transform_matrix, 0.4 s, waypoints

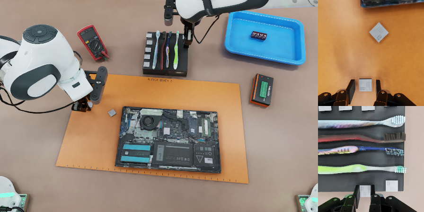R 592 -96 63, -2 0 -100, 100 -6 -2, 22. L 331 278 18, 0 0 -100, -99 11 0, 40. Camera -8 8 709, 43 1 -90, 2 -100 0
right matrix: 0.061 0.998 -0.023 0.592 0.998 -0.060 0.004 -0.096 0.003 -0.023 -1.000 0.063; gripper: 0.022
left matrix: -0.110 -0.994 -0.004 0.331 -0.994 0.110 0.003 0.278 -0.002 0.004 -1.000 0.018; gripper: 0.040

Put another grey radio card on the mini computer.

right matrix: 0.057 0.998 -0.003 0.603 0.998 -0.057 0.000 -0.090 0.000 -0.003 -1.000 0.055; gripper: 0.000
left matrix: -0.109 -0.994 -0.004 0.331 -0.994 0.109 0.003 0.278 -0.002 0.004 -1.000 0.018
